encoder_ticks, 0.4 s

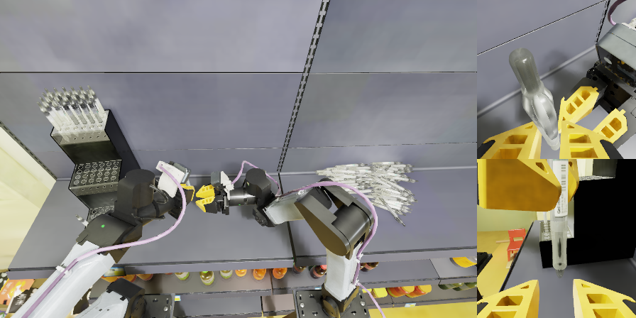R joints 39 111 47 61 -53 0, 266 103 168, -4 100 -3, 100 3 -4, 20. L joints -24 49 41 -21 11 5, 266 131 231, 71 -51 -49, -58 -82 1, 11. Camera -86 13 805, 62 -4 -78, -3 -100 3
2492,3311,2579,2742,1443,2049,20,1780,2608,2512,1806,2168,2106,11

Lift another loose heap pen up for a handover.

2317,3122,2420,2651,1388,2139,20,1821,2468,2471,1714,2157,2102,0
